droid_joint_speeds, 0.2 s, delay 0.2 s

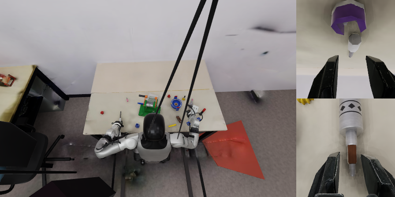R joints -7 -41 -21 -4 63 56 -18, 305 -326 26, 71 -12 -69, -32 -93 -16, 25. L joints 50 77 24 -33 94 -20 -18, 198 286 43, 66 3 -75, -6 100 -1, 31. Camera -179 24 1119, 49 2 -87, 1 -100 -1

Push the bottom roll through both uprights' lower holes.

[-0.07, 0.00, 0.07, 0.11, -0.06, -0.05, 0.03, 0.75, 0.02, -0.01, 0.01, -0.01, 0.01, 0.00, 0.00, 0.64]
